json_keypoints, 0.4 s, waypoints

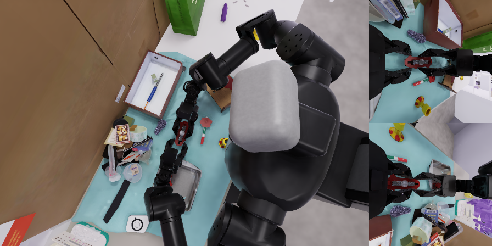R 260 40 73, -8 70 -71, 99 10 0, 35. L 259 70 48, 6 -74 -67, -100 -9 1, 42. Camera 199 141 1059, 7 -16 -98, -91 -41 0
{"right": {"points": [269.7, -44.5, 157.2, 233.2, 37.2, 72.7, 287.7, 42.9, 72.5]}, "left": {"points": [252.6, 158.6, 127.7, 228.5, 66.8, 48.1, 290.1, 72.2, 47.2]}}

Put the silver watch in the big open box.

{"right": {"points": [270.1, -41.0, 148.6, 235.7, 40.9, 64.1, 285.7, 46.2, 63.8]}, "left": {"points": [252.5, 158.8, 127.6, 249.3, 68.8, 47.6, 269.2, 70.6, 47.3]}}
